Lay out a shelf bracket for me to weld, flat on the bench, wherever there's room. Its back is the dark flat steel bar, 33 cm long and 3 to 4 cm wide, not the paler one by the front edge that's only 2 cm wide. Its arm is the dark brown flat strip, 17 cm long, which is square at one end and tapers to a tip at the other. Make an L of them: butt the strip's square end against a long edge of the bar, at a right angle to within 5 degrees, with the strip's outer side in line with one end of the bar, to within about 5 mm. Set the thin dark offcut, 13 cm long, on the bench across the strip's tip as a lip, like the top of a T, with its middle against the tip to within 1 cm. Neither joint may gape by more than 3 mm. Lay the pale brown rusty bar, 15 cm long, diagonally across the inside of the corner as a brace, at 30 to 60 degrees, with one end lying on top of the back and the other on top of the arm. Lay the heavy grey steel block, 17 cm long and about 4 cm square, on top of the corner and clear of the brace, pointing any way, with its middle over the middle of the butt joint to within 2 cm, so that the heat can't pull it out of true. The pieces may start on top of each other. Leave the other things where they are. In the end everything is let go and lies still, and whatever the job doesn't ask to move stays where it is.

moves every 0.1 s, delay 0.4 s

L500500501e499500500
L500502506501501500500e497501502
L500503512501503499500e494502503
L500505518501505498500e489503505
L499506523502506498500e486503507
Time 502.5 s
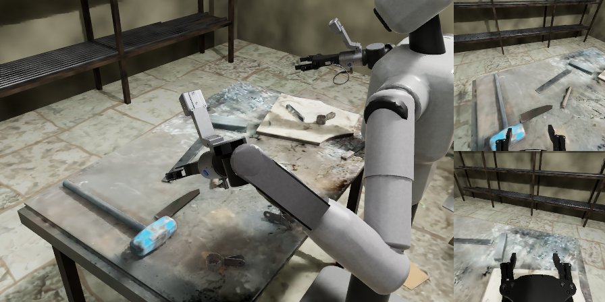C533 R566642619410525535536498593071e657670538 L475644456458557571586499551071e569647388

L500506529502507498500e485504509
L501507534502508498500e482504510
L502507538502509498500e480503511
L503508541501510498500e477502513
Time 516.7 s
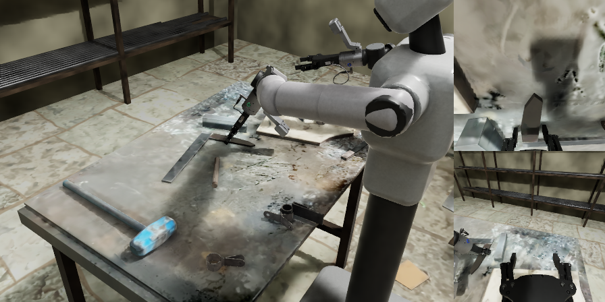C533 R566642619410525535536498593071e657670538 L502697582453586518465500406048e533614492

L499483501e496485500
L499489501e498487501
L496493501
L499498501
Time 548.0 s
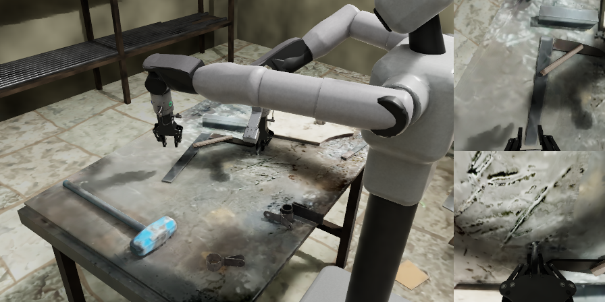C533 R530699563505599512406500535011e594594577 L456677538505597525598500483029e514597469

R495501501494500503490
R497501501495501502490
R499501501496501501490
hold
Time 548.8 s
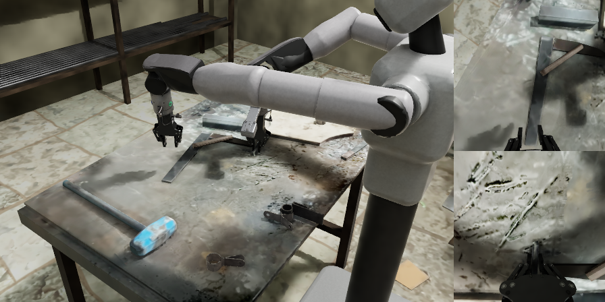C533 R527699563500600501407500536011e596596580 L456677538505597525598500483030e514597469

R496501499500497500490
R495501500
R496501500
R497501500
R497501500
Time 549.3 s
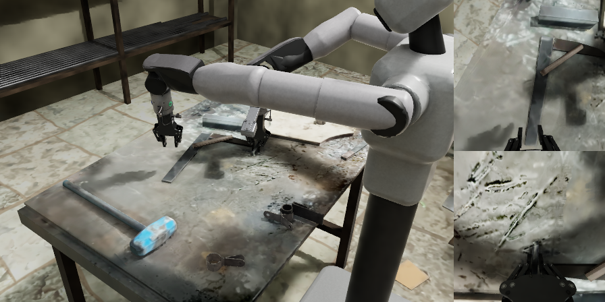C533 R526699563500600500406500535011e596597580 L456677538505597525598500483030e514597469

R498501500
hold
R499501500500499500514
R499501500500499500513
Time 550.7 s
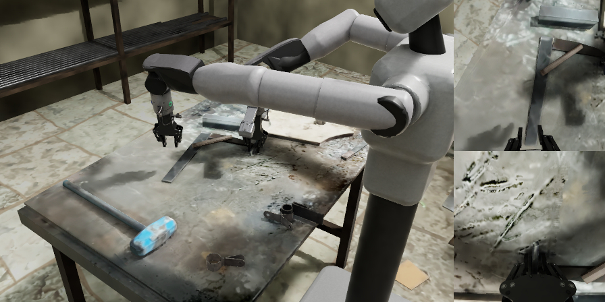C533 R525700563500600500406500533023e595597578 L456677538505597525598500483030e514597469

R494488515492515505532
R495493516492516505521
R495496514491516505500
R496498514491515506500
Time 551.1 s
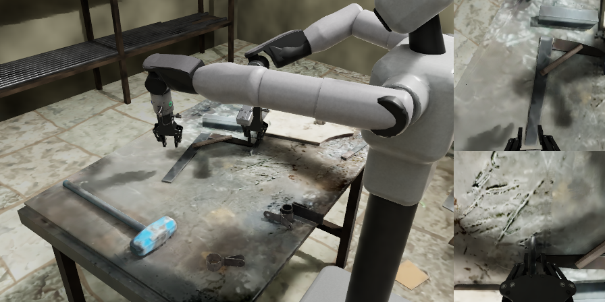C533 R524691564498600495409500541028e597594581 L456677538505597525598500483030e514597469

R496499515492516506500
R497499514493516506500
R496499514494516506500
R496499514494516505500
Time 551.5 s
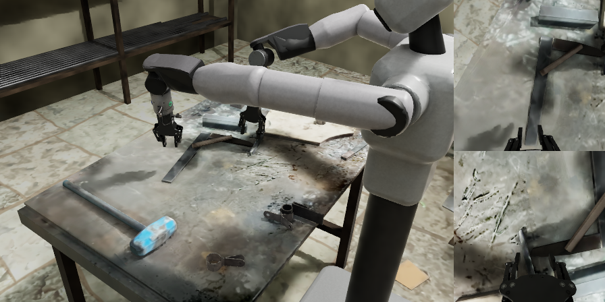C533 R521688570488598484420499560055e604596587 L456677538505597525598500483030e514597469

R496499514494516505500
R496499515496517505500
R497499515497518505500
R496499513497517504500
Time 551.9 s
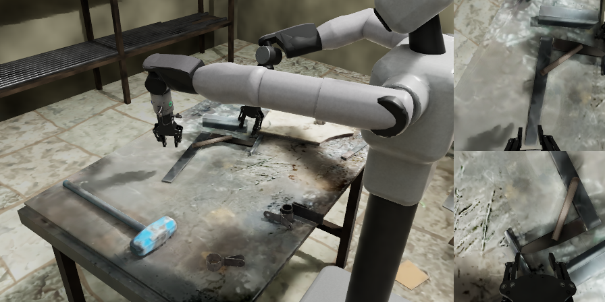C533 R518686576474595480436499577055e612600592 L456677538505597525598500483030e514597469

R496500514497517504500
R496499515498517503500
R497500515498518502500
R495499514499518502500
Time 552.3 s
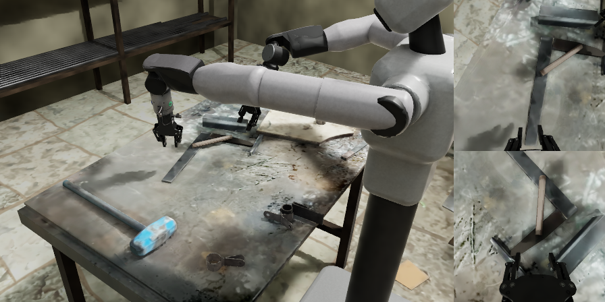C533 R516685583462591483457499590055e619604595 L456677538505597525598500483030e514597469

R495500514499517502500
R495500514499517502500e500506499
R496500513499517501500e498502499
R498500509500510500500
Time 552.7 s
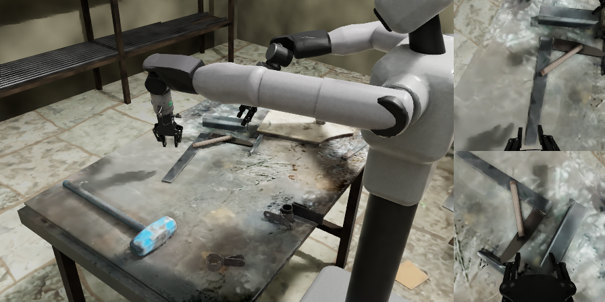C533 R513684590455589493483499598055e622609595 L456677538505597525598500483030e514597469

R497498506500507500500
R497500508500509500500
R497500507500509500500
R497501505500508500500
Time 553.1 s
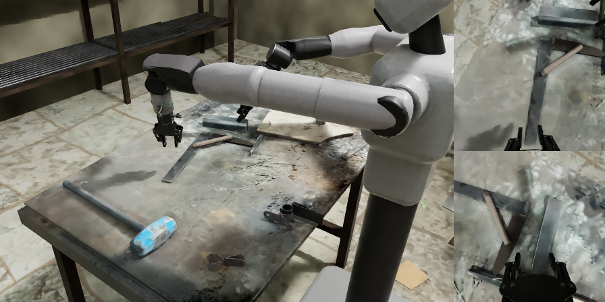C533 R512683596452588503507500600055e623612595 L456677538505597525598500483030e514597469

R498501502499504500500e496494500
R499501501499504500500e496492500
R499499507501506499500
R497499507501506500500
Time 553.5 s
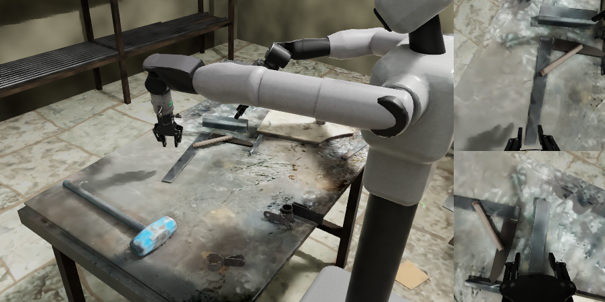C533 R510682599453588510519499598055e621614594 L456677538505597525598500483030e514597469

R497499504500505500500
hold
hold
R500502499
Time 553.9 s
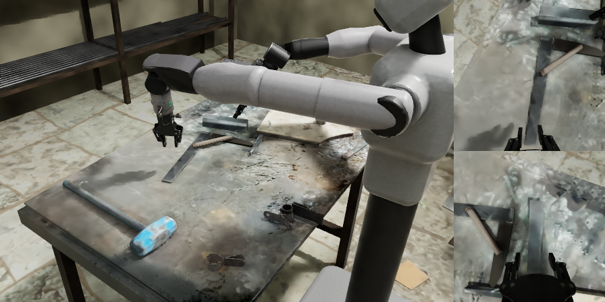C533 R510682601454588513527500596055e620612594 L456677538505597525598500483030e514597469

hold
hold
hold
hold
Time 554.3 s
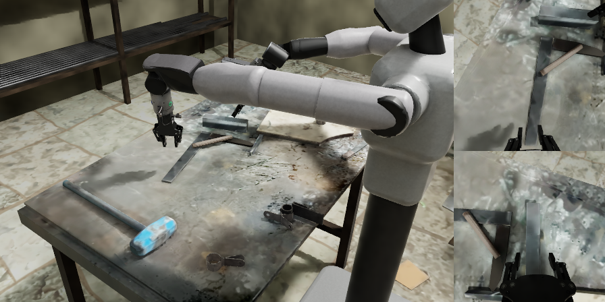C533 R509682602454588515530500595055e619612594 L456677538505597525598500483030e514597469

R490507503
R480514506
R477522506
R478525506501499500500
R485519504
R494517502
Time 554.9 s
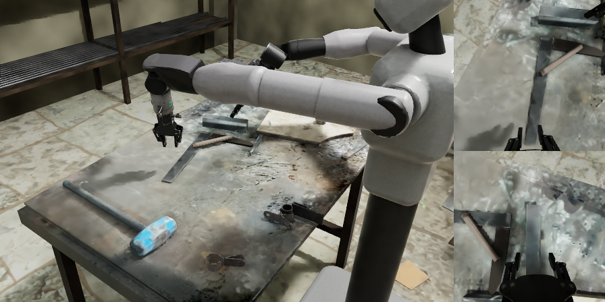C533 R507684603454588514530500595055e617613592 L456677538505597525598500483030e514597469

R497518501
R500514501
R501508500
R500506501
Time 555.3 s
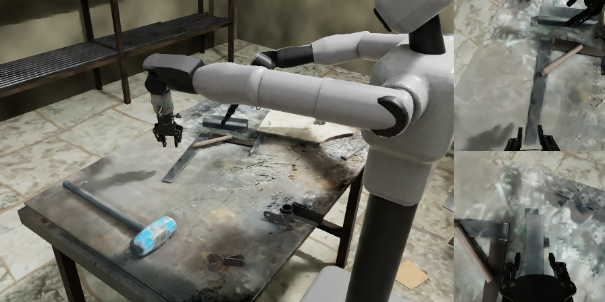C533 R499691604454587514529500596055e608615587 L456677538505597525598500483030e514597469

R500506500
R500504500
R500501500500500500460
R501501500500500500460
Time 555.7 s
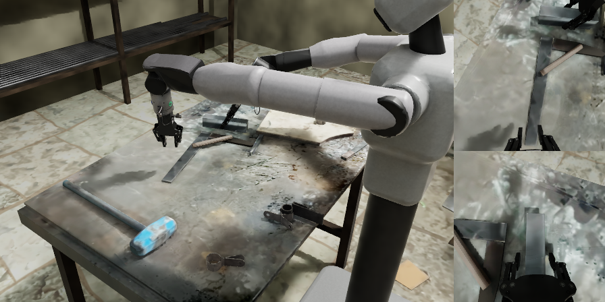C533 R499696605454587514529500596055e607617586 L456677538505597525598500483030e514597469

R501501500500500500460
R500501500500500500468
R500500500500500500467
R501500500500500500467
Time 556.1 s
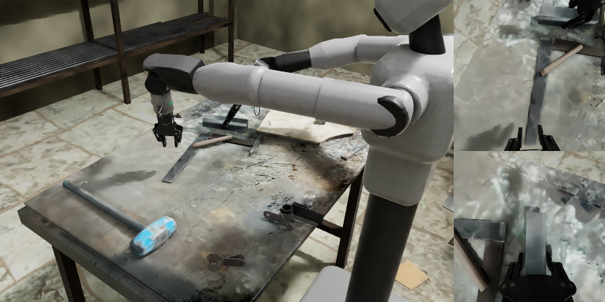C533 R499697605454588514529500596038e606617585 L456677538505597525598500483030e514597469

hold
hold
R500496500
R500492500
R500484500
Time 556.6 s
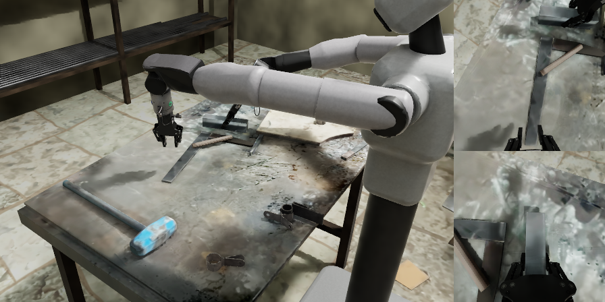C533 R499697605454587515529499596034e606617585 L456677538505597525598500483030e514597469

R498476501
R494478503
R489480504501500503490
R490484503501500503490
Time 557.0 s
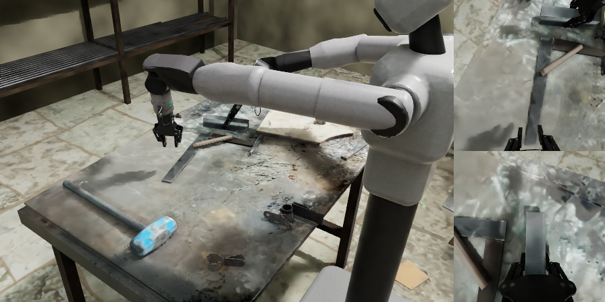C533 R500697604455588514529499596034e607617586 L456677538505597525598500483030e514597469

R490485503501500503490
R491486502501500504490
R491486502501500504490
R493489502
